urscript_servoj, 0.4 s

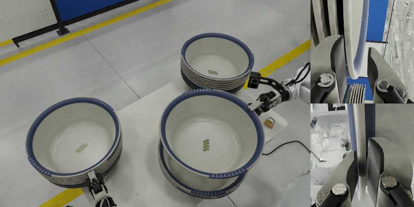R joints -72 -37 78 -99 48 14 69, 398 -164 323, 14 98 -13, -3 -13 -99, 9. L joints 95 -50 -97 -99 -42 8 -4, 537 424 236, 99 -7 -13, 13 0 99, 19. Camera 145 430 1043, 51 -35 -78, -56 -83 0
servoj([-1.2531, -0.6390, 1.3658, -1.7365, 0.8386, 0.2496, 1.2051]) # right
rq_move(237) # right
servoj([1.6664, -0.8729, -1.6921, -1.7264, -0.7261, 0.1468, -0.0635]) # left
rq_move(216) # left

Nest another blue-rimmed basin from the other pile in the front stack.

servoj([-1.2492, -0.6396, 1.3689, -1.7376, 0.8422, 0.2471, 1.2074]) # right
rq_move(255) # right
servoj([1.6679, -0.8744, -1.6885, -1.7275, -0.7187, 0.1534, -0.0611]) # left
rq_move(215) # left
